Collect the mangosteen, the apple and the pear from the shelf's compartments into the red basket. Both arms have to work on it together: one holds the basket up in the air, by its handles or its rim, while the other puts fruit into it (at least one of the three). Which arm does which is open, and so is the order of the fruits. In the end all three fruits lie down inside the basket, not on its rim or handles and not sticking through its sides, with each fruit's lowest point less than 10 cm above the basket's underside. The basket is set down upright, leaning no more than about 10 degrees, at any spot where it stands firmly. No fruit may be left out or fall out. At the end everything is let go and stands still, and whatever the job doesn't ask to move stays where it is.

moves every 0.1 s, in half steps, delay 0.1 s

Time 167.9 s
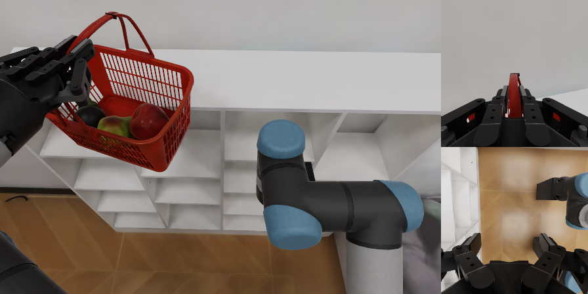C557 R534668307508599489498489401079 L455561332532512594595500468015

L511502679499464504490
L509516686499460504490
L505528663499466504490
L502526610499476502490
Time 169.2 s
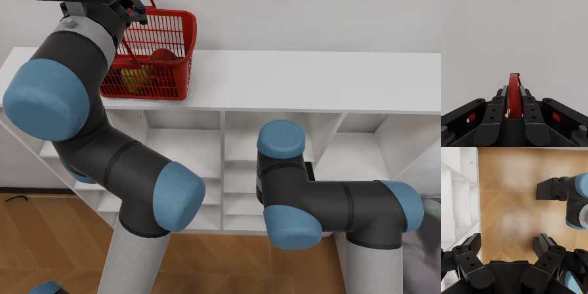C557 R534668307508599489498489401079 L458566374502513599600503497015

L499502498500502500540
L497500497500502500540
L497498495500500500540
L495498497500500500528
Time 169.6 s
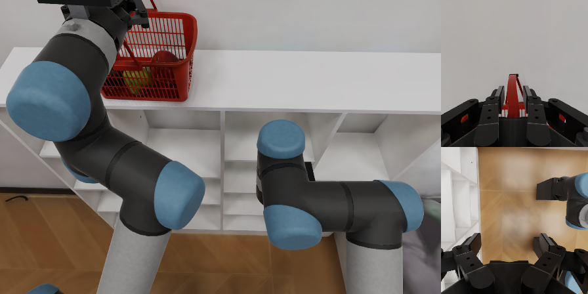C557 R534668307508599489498489401079 L458567374503514599600503496033

L497498495500500500516
hold
L499492489502500499506
L497484481506500500505
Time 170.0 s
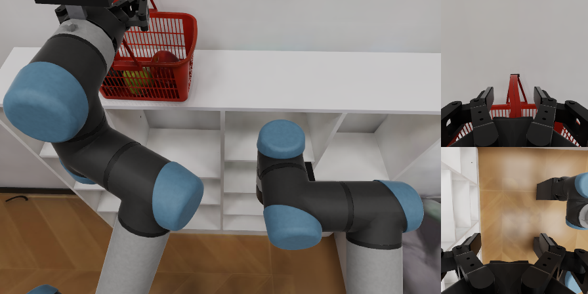C557 R534668307508599489498489401079 L458567374503513599600503496055

L495470464509500498509
L494462453510500501505
L493456447513500499510
L493456447515500500505
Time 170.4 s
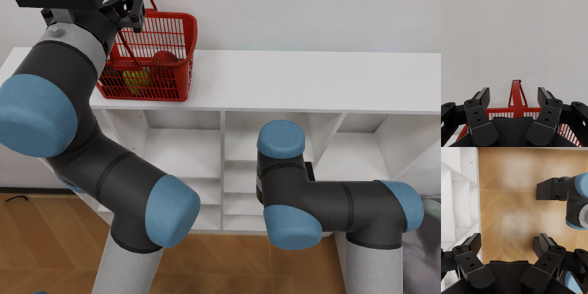C557 R534668307508599489498489401079 L456562367503508600600502497065

L495464455511500499505
L497472466508502500500
L498486483
L500494492
